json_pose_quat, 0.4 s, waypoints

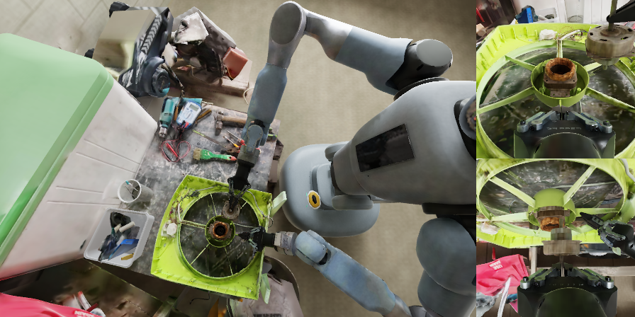R 485 131 189, 31 93 -20, -95 32 1, 7. L 457 234 70, 80 -6 -60, -22 -96 -19, 3. Camera 456 142 928, 0 -27 -96, -100 1 0
{"right": {"position": [0.485, 0.131, 0.189], "rotation": [0.512, -0.451, 0.631, 0.369], "gripper": 0.007}, "left": {"position": [0.457, 0.234, 0.070], "rotation": [0.035, -0.883, 0.140, -0.446], "gripper": 0.003}}

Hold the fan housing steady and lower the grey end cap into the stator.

{"right": {"position": [0.524, 0.185, 0.201], "rotation": [0.537, -0.471, 0.579, 0.393], "gripper": 0.000}, "left": {"rotation": [0.035, -0.884, 0.140, -0.446], "gripper": 0.000}}
